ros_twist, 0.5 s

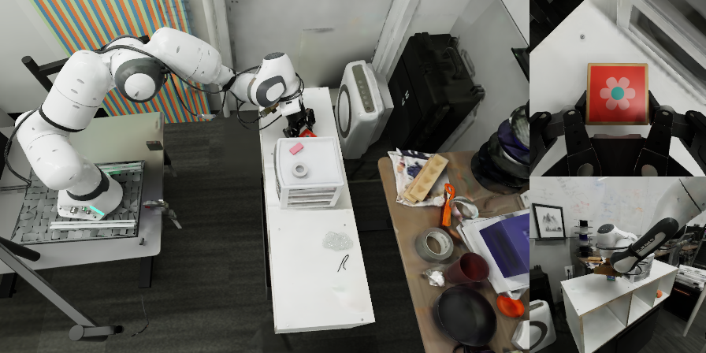R 745 167 331, 32 -37 -87, -73 -68 2, 58. Camera 559 -516 1403, 2 45 -89, 100 -6 -1

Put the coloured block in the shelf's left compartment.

twist: {linear: {x: 0.000, y: 0.000, z: 0.001}, angular: {x: 0.00, y: 0.00, z: -0.01}}
gripper: {position: 0.017}
